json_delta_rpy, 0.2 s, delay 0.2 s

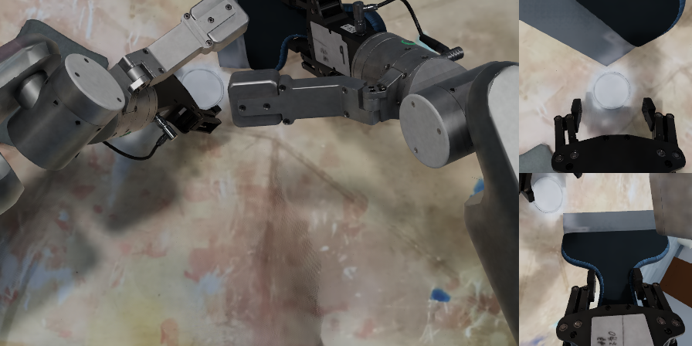R 563 -181 163, 61 32 -72, 60 41 69, 43. L 529 -96 42, 51 -48 -71, -69 -72 0, 68. Camera 149 23 848, 34 -23 -91, 7 -96 27

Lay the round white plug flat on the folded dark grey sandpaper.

{"right": {"grip": 0.00}, "left": {"position": {"x": -0.2, "y": 0.0, "z": -0.5}, "grip": 0.99}}
